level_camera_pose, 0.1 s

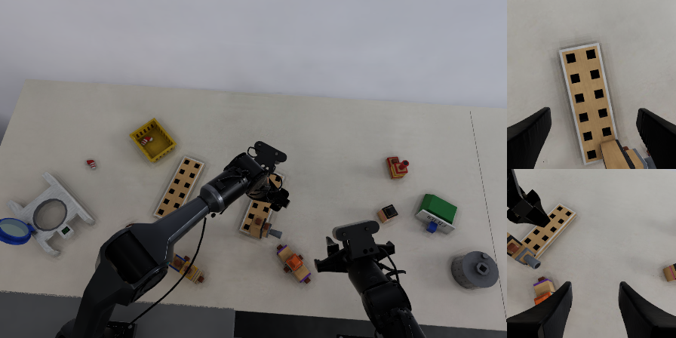R 199 794 164, -14 76 63, 97 -1 23, 49. L 29 865 304, 19 96 19, 83 -6 -56, 87. Camera 966, 0 92 39, 100 0 0
R550698291486576563597499523049 L507716326519596519583494444087

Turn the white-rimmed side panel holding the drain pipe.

R549702289486579559597501523050 L508725326510597523593499463088
